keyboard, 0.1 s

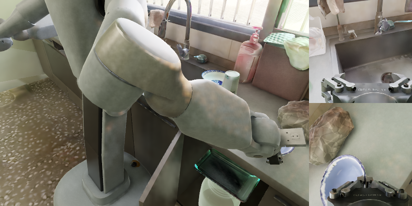R 414 543 457, 61 70 38, -8 53 -85, 4. L -210 458 1232, 75 56 35, 41 2 -91, 102. Camera 596, 0 59 81, 100 0 0

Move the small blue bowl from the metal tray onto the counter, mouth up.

R> f1 x4
